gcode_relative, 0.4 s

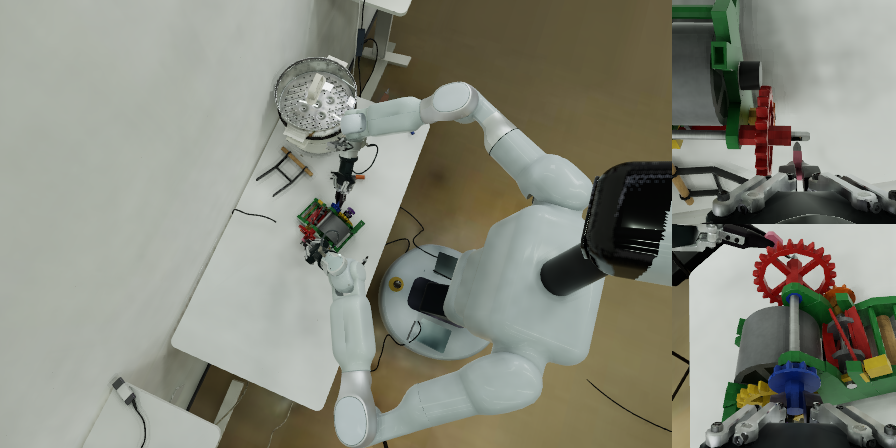R 518 -131 87, -12 79 -60, 78 -30 -55, 16. L 577 48 136, 62 -25 -74, 36 93 -1, 7. Camera 390 213 1336, 9 -21 -97, -93 -37 0

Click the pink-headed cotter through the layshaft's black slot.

T1 G91 G1 X0.0 Y0.0 Z0.0 A0.0 B0.0 C0.0 S0.0
T2 G91 G1 X1.3 Y1.0 Z-5.9 A0.0 B0.0 C0.0 S0.0
